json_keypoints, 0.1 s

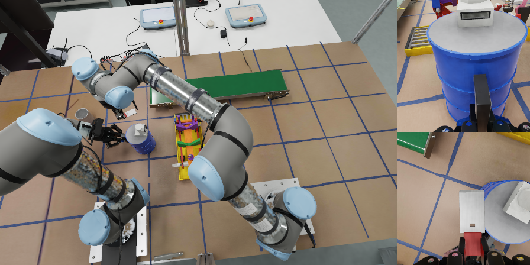R 454 300 235, 2 1 -100, -92 -38 -3, 19. L 406 330 82, -10 -84 -53, -99 13 -1, 13. Camera -36 -11 1019, 42 -3 -91, -11 -99 -2
{"right": {"points": [451.3, 298.7, 354.6, 472.5, 307.5, 235.1, 436.0, 292.6, 234.1]}, "left": {"points": [418.2, 431.3, 145.3, 389.3, 332.5, 81.4, 422.2, 328.3, 81.7]}}

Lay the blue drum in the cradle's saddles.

{"right": {"points": [428.6, 330.4, 324.6, 439.3, 329.8, 204.6, 419.1, 328.3, 204.6]}, "left": {"points": [418.1, 431.7, 145.3, 395.8, 332.0, 81.7, 415.7, 329.4, 81.8]}}
